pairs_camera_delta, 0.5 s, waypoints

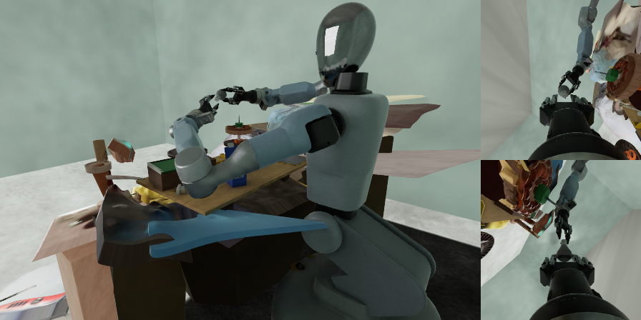R -92 -320 1304, -84 6 -53, 36 -67 -65, 49. L -114 -282 1251, 33 -56 76, 36 82 45, 43. Camera 1052, -1 -96 -29

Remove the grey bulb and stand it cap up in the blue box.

R: position x=+0 y=+0 z=+0 rotation rx=+0.1 ry=+0.0 rz=+0.0 grip=-44 | L: position x=+4 y=-8 z=+12 rotation rx=+0.0 ry=-0.1 rz=-0.1 grip=-1
